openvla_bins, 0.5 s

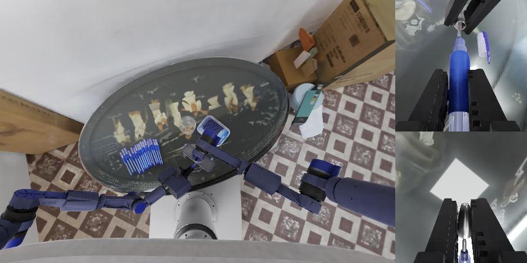R 5 141 864, 1 22 98, 80 59 -14, 6. L -35 189 856, 71 -42 56, 70 40 -59, 10. Base. Head 0 76. Camera 932, 0 -22 -97

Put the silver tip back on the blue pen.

126 131 128 128 128 128 0 128 128 128 128 128 128 0 128 128 128 128 128
